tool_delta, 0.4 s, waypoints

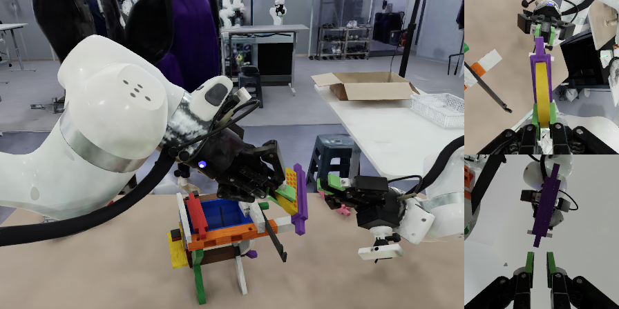R 168 324 541, -82 -50 -28, 57 -65 -51, 20. L 74 289 449, 77 63 10, 62 -72 -31, 13. Camera 567, -1 44 90, 100 2 0

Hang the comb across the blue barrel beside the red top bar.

R501495513495479521501 L500500500500500500487
